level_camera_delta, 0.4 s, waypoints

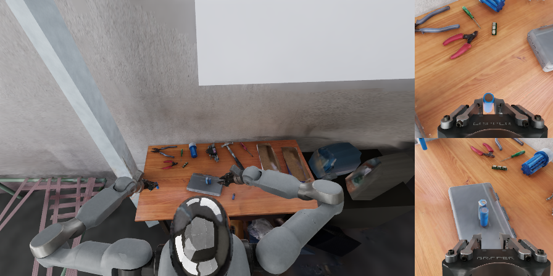R 68 1132 619, -54 77 34, 50 -4 87, 29. L -340 1152 605, 30 82 48, 85 0 -53, 17. Camera 1256, 0 75 66, 100 1 0

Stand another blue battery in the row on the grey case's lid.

R568515435511538514509 L598485521501540500483
